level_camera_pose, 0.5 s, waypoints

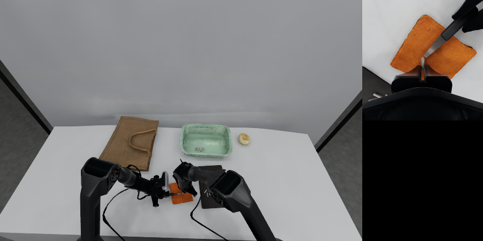R 3 959 396, 3 100 3, -72 0 69, 4. L -91 951 373, 61 79 6, -7 -2 100, 13. Camera 989, -1 74 67, 100 2 0
R501740349503600503428500569004 L477738343561579506493498600013

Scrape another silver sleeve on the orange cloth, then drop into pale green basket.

R500741349503600503428500569000 L477738343561579506493498600000
